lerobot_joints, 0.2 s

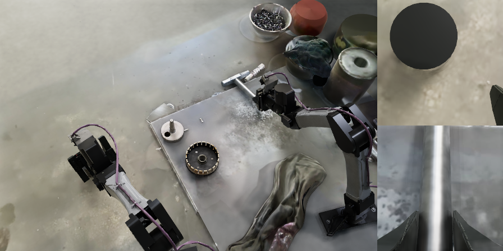R joints 17 123 70 31 2 0, 547 -170 55, 89 24 -39, 26 -96 1, 25. L joints 25 86 57 -9 -1 0, 375 511 134, 71 35 -61, 44 -90 -1, 86. Camera -193 311 1219, 50 -13 -86, -24 -97 0
{"right_j1.pos": 17.1, "right_j2.pos": 123.4, "right_j3.pos": 69.8, "right_j4.pos": 30.7, "right_j5.pos": 1.8, "right_j6.pos": 0.0, "right_grip.pos": 28, "left_j1.pos": 25.2, "left_j2.pos": 85.7, "left_j3.pos": 57.4, "left_j4.pos": -9.4, "left_j5.pos": -1.2, "left_j6.pos": -0.3, "left_grip.pos": 99}

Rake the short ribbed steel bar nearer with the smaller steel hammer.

{"right_j1.pos": 21.6, "right_j2.pos": 126.4, "right_j3.pos": 70.8, "right_j4.pos": 34.3, "right_j5.pos": 6.8, "right_j6.pos": 2.7, "right_grip.pos": 0, "left_j1.pos": 25.2, "left_j2.pos": 85.7, "left_j3.pos": 57.4, "left_j4.pos": -9.4, "left_j5.pos": -1.2, "left_j6.pos": -0.3, "left_grip.pos": 100}
